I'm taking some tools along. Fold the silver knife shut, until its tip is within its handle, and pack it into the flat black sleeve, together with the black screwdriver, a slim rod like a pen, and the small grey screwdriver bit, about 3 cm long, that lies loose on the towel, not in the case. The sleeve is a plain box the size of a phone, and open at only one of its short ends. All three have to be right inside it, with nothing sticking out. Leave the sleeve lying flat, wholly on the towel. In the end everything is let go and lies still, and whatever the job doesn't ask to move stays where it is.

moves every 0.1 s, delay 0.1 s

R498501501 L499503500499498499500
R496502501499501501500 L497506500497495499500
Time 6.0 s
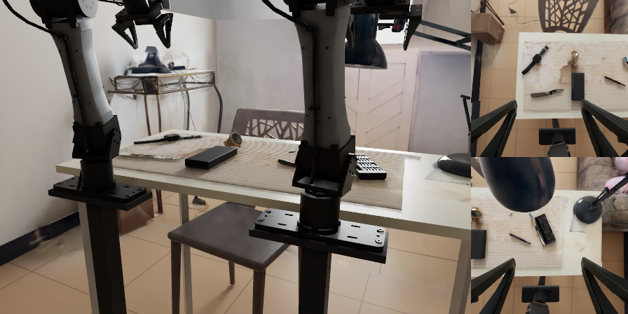C515 R572497447520589542592499460098 L446495504519588543591500459098

R491505502499502502496 L494513500494489497495
R486507504498504504495 L491518500491483495495
R476513506497508507489 L488524500489478494493
R469515507497511508492 L486525501488475493495
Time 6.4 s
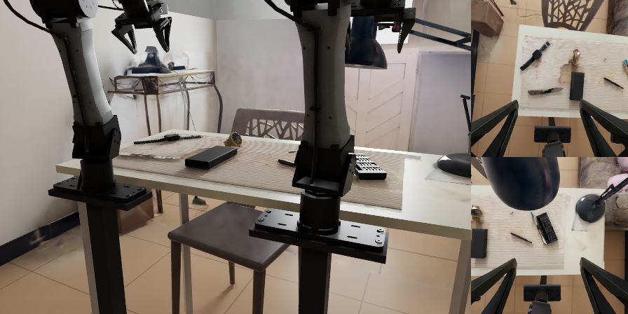C515 R569498449518590541592499460092 L445499503518590540594496468093

R463519507496513510486 L487523502489476494493
R463518507496515510490 L488521503490477494500
R470514505497515508495 L491517502492481495500
R470514506497515508490 L491517501492481495500
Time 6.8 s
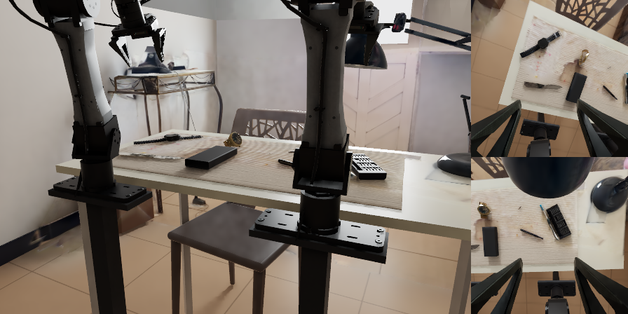C515 R555505453512593535588506453077 L441506503514594532599487492085

R469517507496515509490 L491517501491482495500
R470517508496513508495 L491517501492483495500
R469518510496513509489 L491518501491483495492
R468519511496514509489 L492518500491483495492
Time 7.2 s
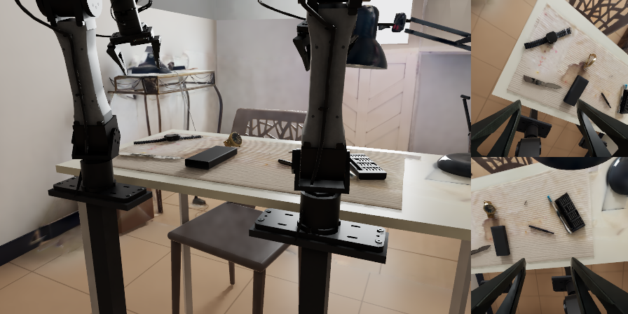C515 R545509455507595531584511446065 L438511503513595527599485508083

R469517511496513509495 L493517500492484495500
R467518511496513509490 L493518500491483494495
R466518511496513510490 L493518499491483494495
R467517510496512510495 L494517499491484494500
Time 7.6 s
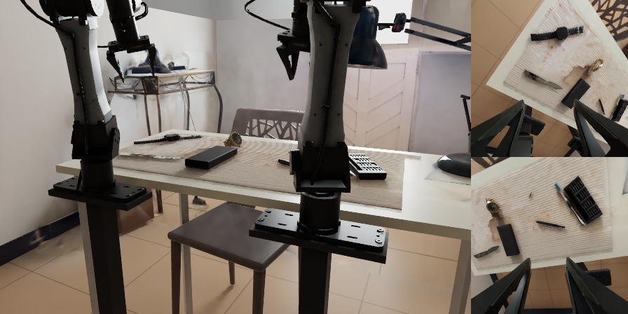C515 R535514459503596527578515439050 L435516503512597521595483525074

R465518511496512510489 L494518499491484494500
R462519511495512511489 L494519499491483494500
R464518510495511510495 L494518498491484494500
R463518510495512511490 L494518498490483494492
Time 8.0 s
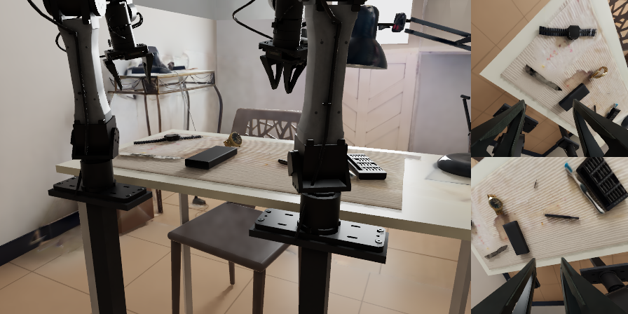C515 R524519463496597523571519432037 L433521504513598516590482541073

R462519510495512511490 L494518498490482493492
R464518509495511510495 L495518498491484494500
R462519509494511510490 L494519497490483494495
R461519510494511511490 L494519497490483494495
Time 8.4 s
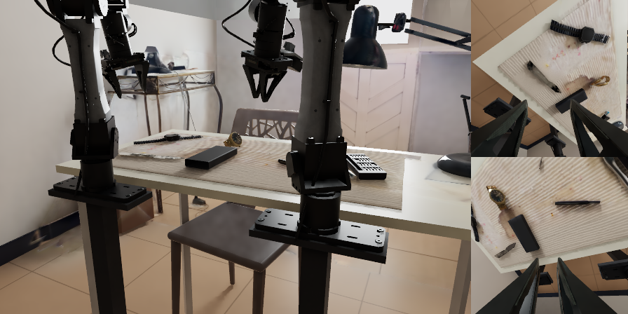C515 R513525466489597520563522425025 L430526504515598510581482556065

R464517509494510510494 L494517497490484494500
R462518508494511510491 L494519496490483494500
R461518508493511510491 L495519496489482493500
R465516507494510509500 L495517495490484494500
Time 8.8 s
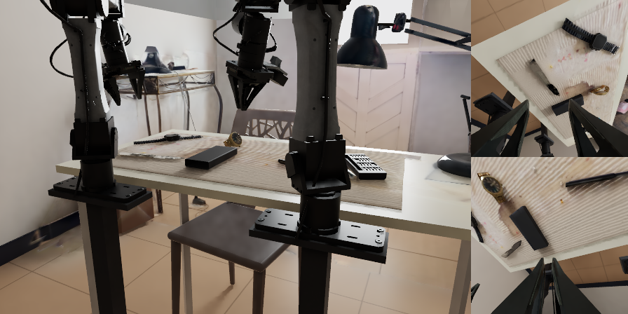C515 R502531469483597516554523419011 L427531504518598505571484569061

R466517506493509508492 L494520495488482493492
R467516505493508508492 L494522495488480493492
R475510503495506506500 L493525495486477492492
R484504502497504504500 L493526495486476492495
